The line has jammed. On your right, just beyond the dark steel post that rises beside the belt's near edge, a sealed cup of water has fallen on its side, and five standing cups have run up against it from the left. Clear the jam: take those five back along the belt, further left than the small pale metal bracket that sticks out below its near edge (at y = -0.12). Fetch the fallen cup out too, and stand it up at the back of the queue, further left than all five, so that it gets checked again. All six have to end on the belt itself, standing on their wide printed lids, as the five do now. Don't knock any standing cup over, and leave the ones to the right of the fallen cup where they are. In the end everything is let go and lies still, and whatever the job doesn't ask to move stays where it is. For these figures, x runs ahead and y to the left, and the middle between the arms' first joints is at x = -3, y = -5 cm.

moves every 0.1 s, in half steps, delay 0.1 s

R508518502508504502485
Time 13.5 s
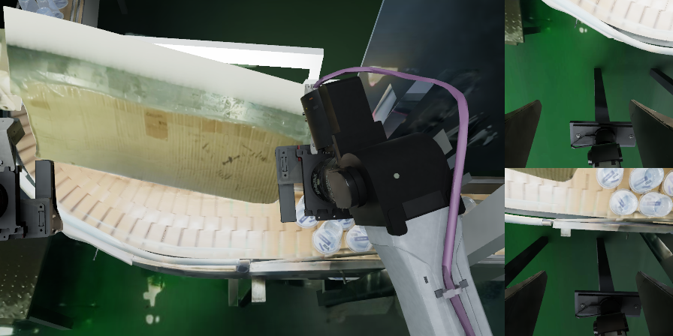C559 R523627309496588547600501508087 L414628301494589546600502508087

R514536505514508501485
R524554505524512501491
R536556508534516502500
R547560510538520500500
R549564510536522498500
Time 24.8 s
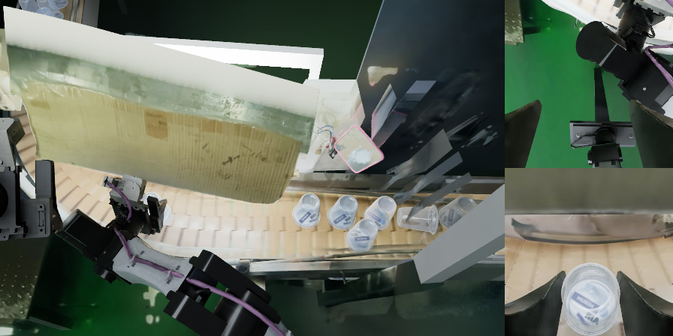C559 R441688344526525593596499473049 L414628301495589546600502508087

hold
hold
R500502500498498498524
R500502500498498498524
R498500500500498498517
R496498500
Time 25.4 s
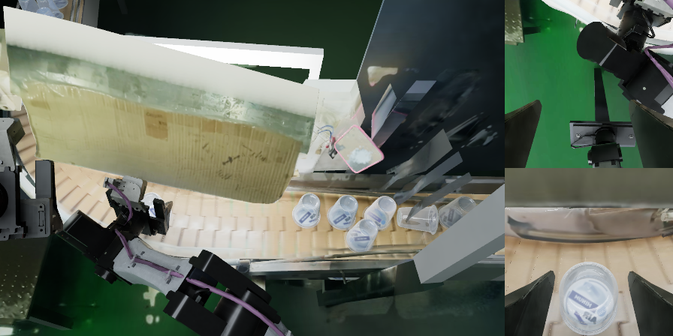C559 R442689344527525593596498473072 L414628301495589546600502508087

R496498500
hold
R493482488
R489468474504498500500
R482436457512498501500
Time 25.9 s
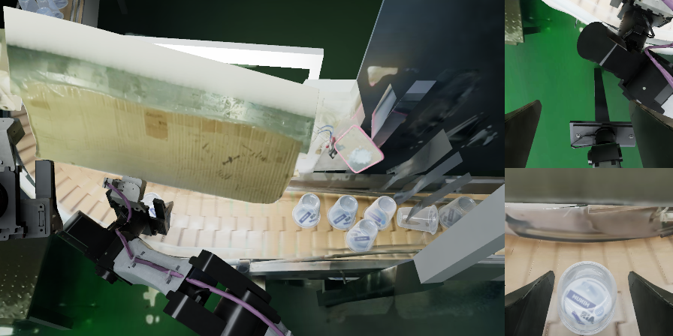C559 R442690343527526593596495473072 L414628301495589546600502508087

R473406437518498503500
R479394437518500505500
R490386448519502511500
R518404453513508515500
R544430448505512516500
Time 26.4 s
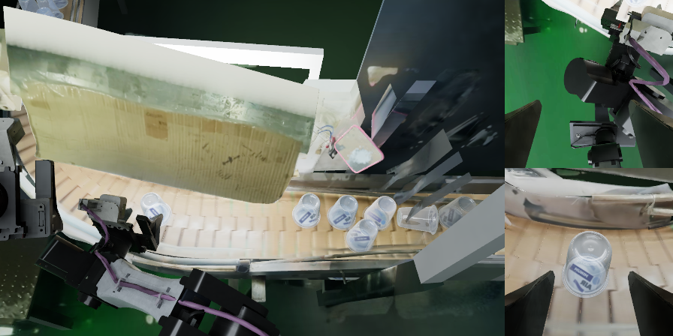C559 R440682331525521595596488477072 L414628301495589546600502508087

R532446462507510526500
R526454467510508538495
R542460460505506530495
R558466455499506524500
R560470461499500528500
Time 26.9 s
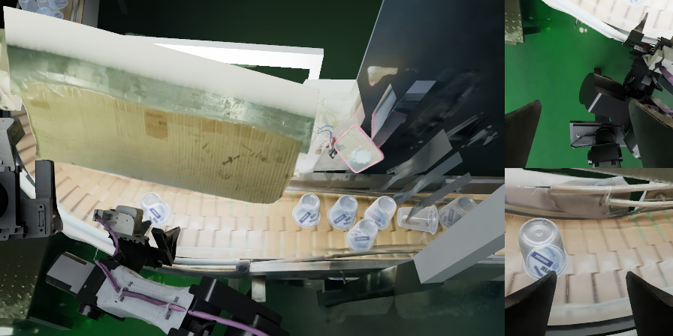C559 R452680323531523592595485472068 L414628301495589546600502508087

R563472467501496530500
R569470469499494522500
R577472476496490510500
R579476484498488504500
R588482488496486496500
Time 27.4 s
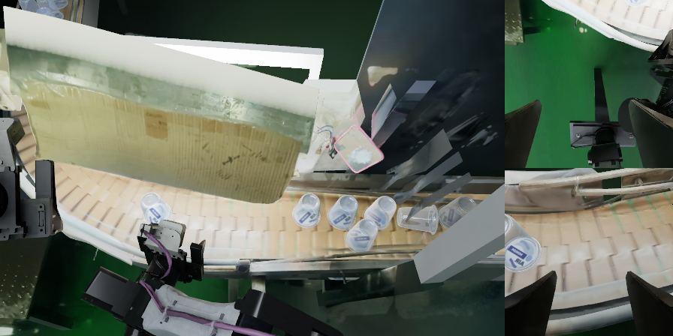C559 R466679316524526593597500475068 L414628301495589546600502508087

R592484494496484490500
R592486496495482488500
R590488496495482486500
R588490496495480486500
R584492498497478488500
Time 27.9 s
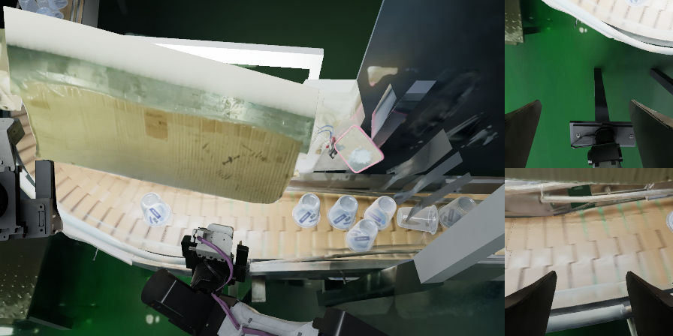C559 R485678315517526595598502482068 L414628301495589546600502508087

R582492498498476490500
R580494498498474490500
R576496500498474490500
R564496501498474492500
R560498503498472494500
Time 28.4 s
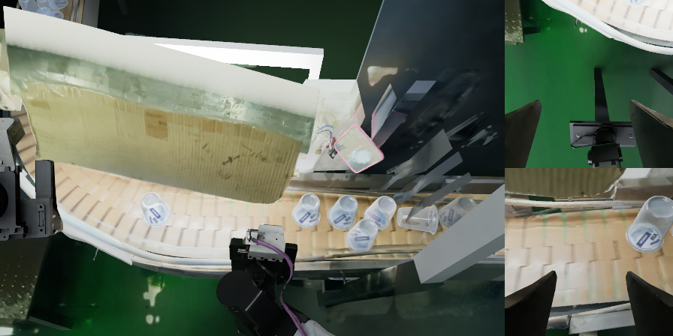C559 R506677315510525596600499490068 L414628301495589546600502508087

R558496507498472498500
R554494510500470500500
R547492516500468502500
R543492522502466502500
R535492522502466502500
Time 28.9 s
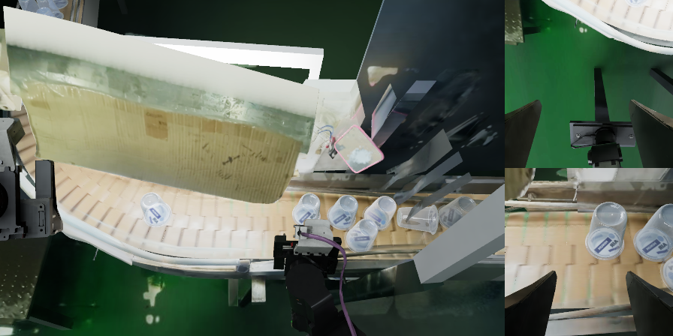C559 R525678318504526596600498496068 L414628301495589546600502508087

R518488539506464502500
R503480556508462502500
R497480570508462502500
R484474583512464501500
R472460589518468503500
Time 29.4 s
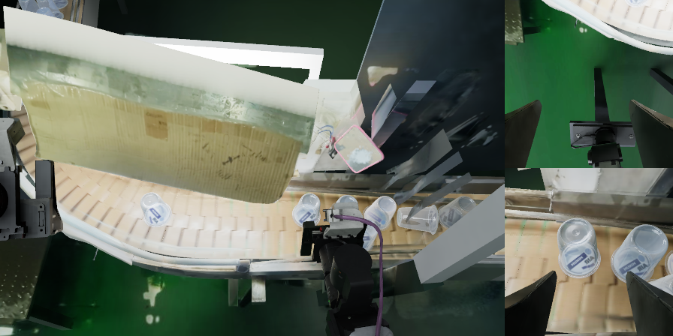C559 R536679327495525597600498506068 L414628301495589546600502508087

R468470580514472501500
R475474565512478501500
R479478555512484501500
R480482545510488502500
R482486539508490502500
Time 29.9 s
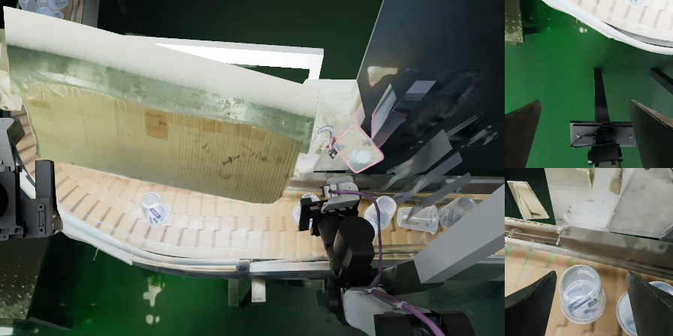C559 R533678340484520597599498516068 L414628301495589546600502508087

R484484535508492502500
R483482533508492504500
R485480525508492502500
R485482515506492502500
R484482507506492502500
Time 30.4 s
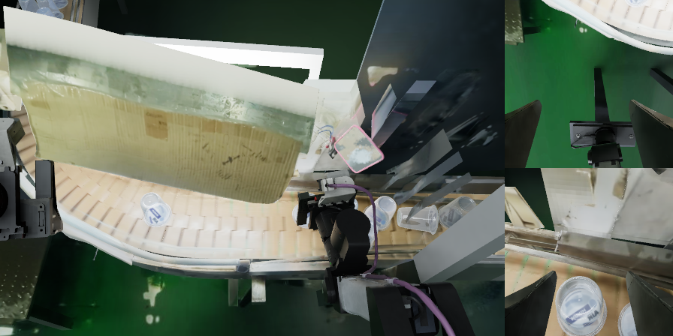C559 R532680344483520597598498517068 L414628301495589546600502508087

R484486503504492502500
R484488501504492502500
R484488501504492502500
R486488501504492502500
R486488501504492502500
R486488501504492502500
R488490501502494502500
R490492500
R494492502
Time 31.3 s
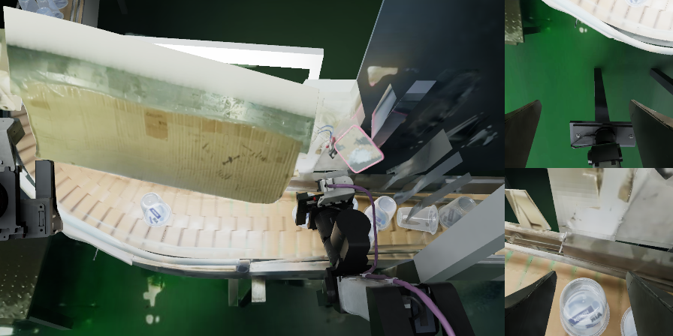C559 R531679344481519596598499520068 L414628301495589546600502508087

R496492502
R498492502
R500492502
R500492502
R500492502
R500494502
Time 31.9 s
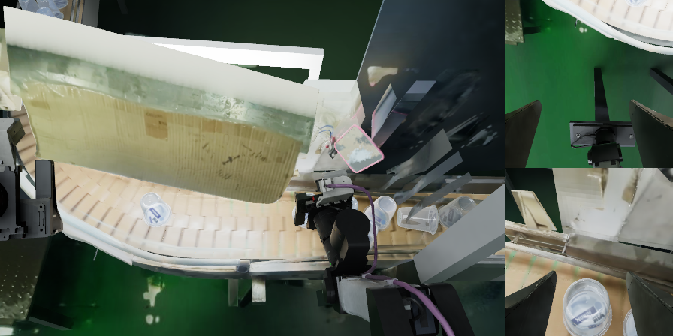C559 R530679344480518596598499521068 L414628301495589546600502508087

R500496504
R500498504
R502498504
R500498504
R502498504
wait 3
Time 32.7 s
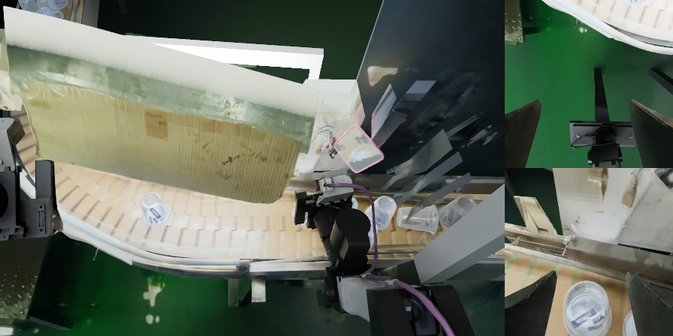C559 R530678344479518596598499521068 L414628301495589546600502508087

R494524498494500500500
R488546495488498499500
R488566493482498499500
R492572490480500497500
R498558492484502499500
R500544494488502499500
R502528496492502498470
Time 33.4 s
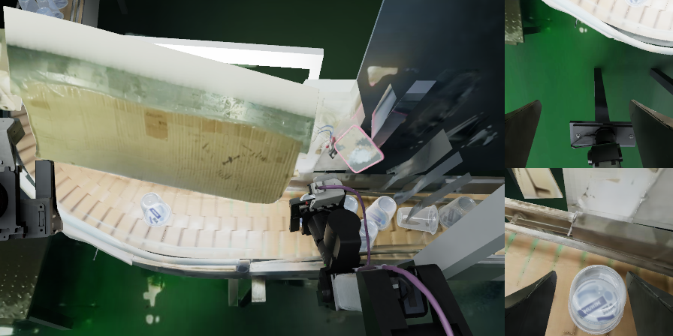C559 R528688343478527594597500523068 L414628301495589546600502508087

R502520498496502500470
R500516498496502500483
R500516496496500500488
R500516496496500500488
R498516496494500500488
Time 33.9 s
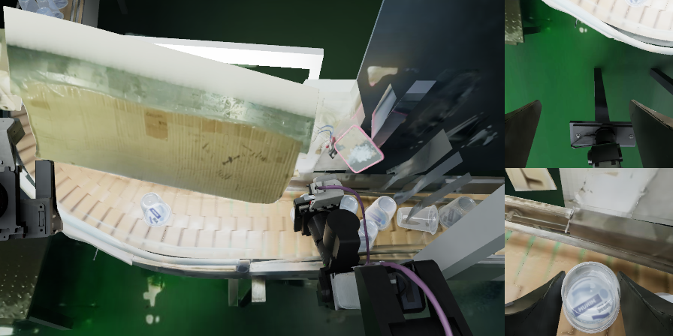C559 R528689343479527594598500522050 L414628301495589546600502508087

R504494494500502500490
R508470492504502500490
R504462464502504500490
R503456440504506500490
R500450424508510500490
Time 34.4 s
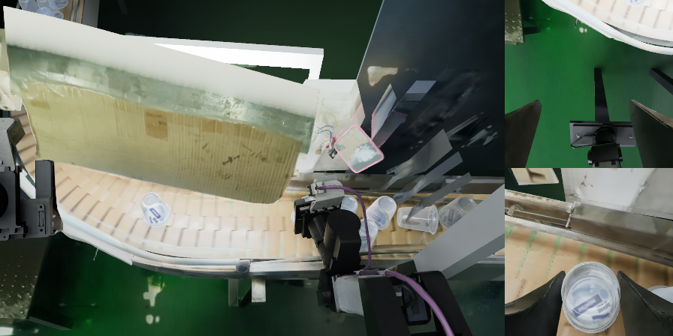C559 R528688340479530593598500522050 L414628301495589546600502508087

R500454420508512500490
R504462424506516500490
R501464426508522500490
R495468426510526500490
R501474444510526502490
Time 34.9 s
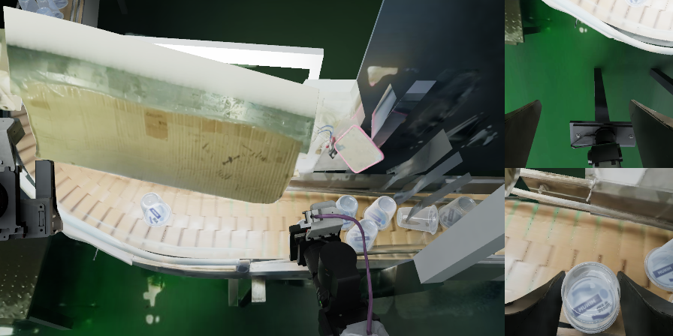C559 R524682323483531594598499519050 L414628301495589546600502508087

R499480468514532501490
R487486483516536499490
R470486497518536501490
R471484513518540501490
R467470528522540505490
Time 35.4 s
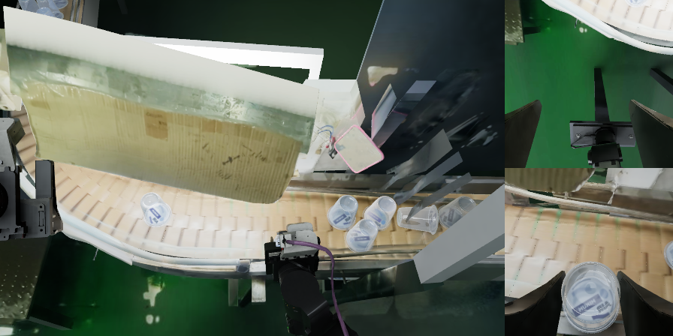C559 R513679317491522597599497510050 L414628301495589546600502508087

R477458529522536507490
R471466527520532505490
R461478524518530503490
R443486525518528501490
R441490517516524497490
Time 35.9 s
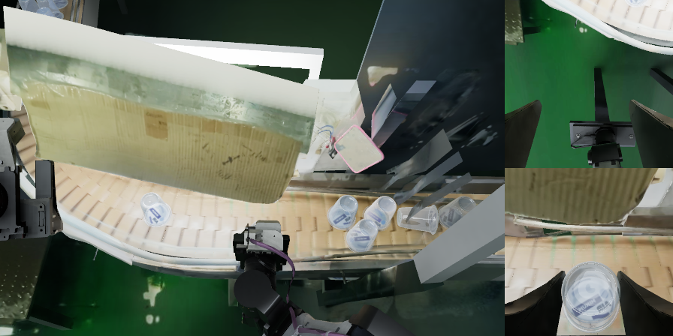C559 R500676322504510599600500496050 L414628301495589546600502508087

R442492511512522495490
R442494507510520494490
R440494503506518494490
R438498499502514494490
R436500495498512494490
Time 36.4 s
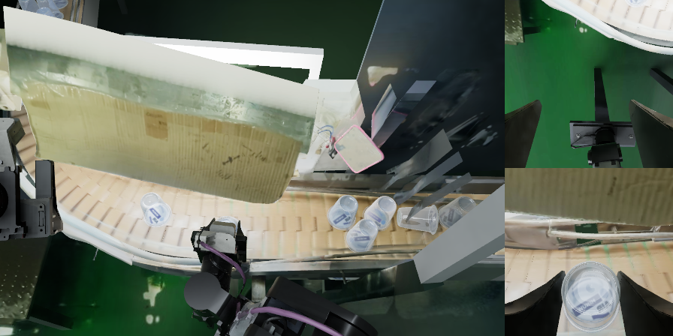C559 R482676324511502599599501489050 L414628301495589546600502508087

R434502503494510496490
R430502511492508502490
R433498515493508512490
R448500538489510519490
R461502560485514521490
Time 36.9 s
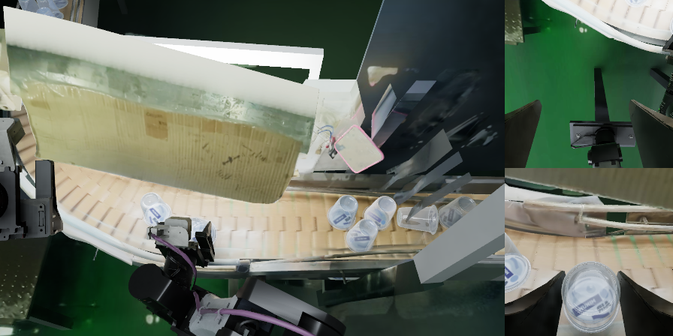C559 R467680325513511599599489488050 L414628301495589546600502508087

R465502572485514525490
R479494561493512528490
R488500553497510526490
R496508544495508518490
R500514546493508512490
